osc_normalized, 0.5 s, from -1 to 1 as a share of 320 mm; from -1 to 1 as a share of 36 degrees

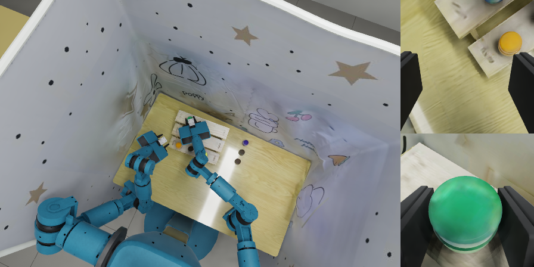R 602 164 199, 60 48 -64, 63 -78 0, 35. L 444 241 228, 49 -9 -87, -52 -83 -21, 49. Camera 326 -16 1416, 19 8 -98, 40 -92 0

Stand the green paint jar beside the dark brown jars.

[-0.001, -0.018, 0.072, 0.000, 0.000, 0.000, 0.28, 0.000, 0.000, 0.000, 0.000, 0.000, 0.000, -0.38]
